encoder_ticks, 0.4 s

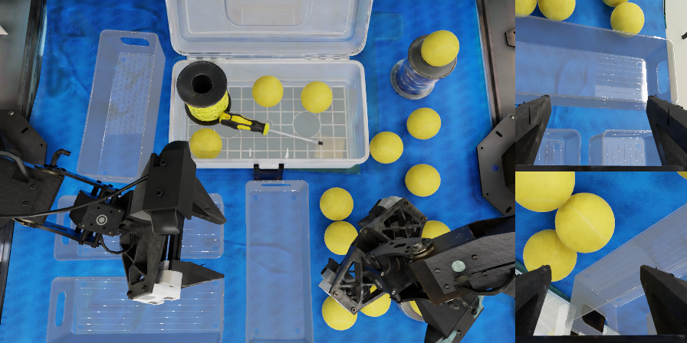R joints 26 5 24 -12 57 -108, -123 -125 102, 13 14 -98, -76 65 -1, 61. L joints -18 -11 38 6 13 -32, -129 58 186, -21 -73 -65, -95 -1 32, 62. Camera -137 10 678, 20 0 -98, 1 -100 0
2349,2107,2321,1916,2702,821,61,1843,1925,2483,2115,2195,1681,62

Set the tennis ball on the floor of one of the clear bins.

2356,2114,2330,1912,2712,820,62,1843,1925,2483,2115,2195,1681,62
